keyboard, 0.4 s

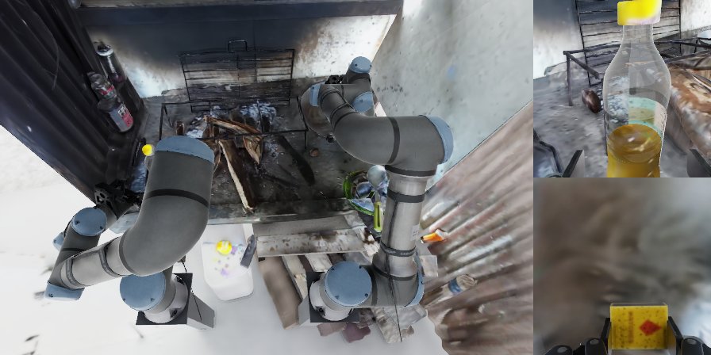R 320 936 923, -10 98 14, 82 0 58, 48. L -425 859 517, 38 31 87, 91 6 -42, 87. Camera 1016, 1 85 53, 100 -1 0

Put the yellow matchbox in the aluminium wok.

R> d8 f16 w10 e1 x1
